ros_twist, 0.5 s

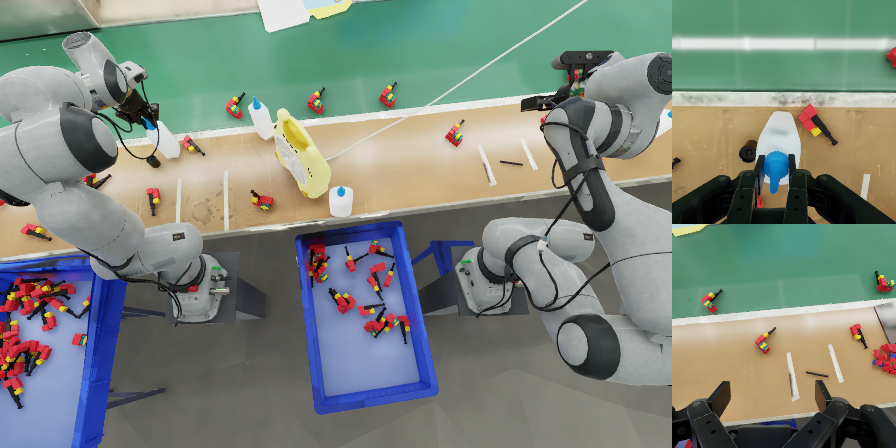R 347 -528 410, 48 1 -88, 0 -100 -1, 89. L 488 635 177, 0 0 -100, 11 -99 0, 27. Camera -221 25 1179, 32 -1 -95, -3 -100 0

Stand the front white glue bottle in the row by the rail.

right_twist: {linear: {x: 0.000, y: 0.000, z: 0.000}, angular: {x: 0.00, y: 0.00, z: 0.00}}
right_gripper: {position: 0.089}
left_twist: {linear: {x: 0.000, y: -0.001, z: 0.002}, angular: {x: 0.00, y: 0.00, z: -0.01}}
left_gripper: {position: 0.068}
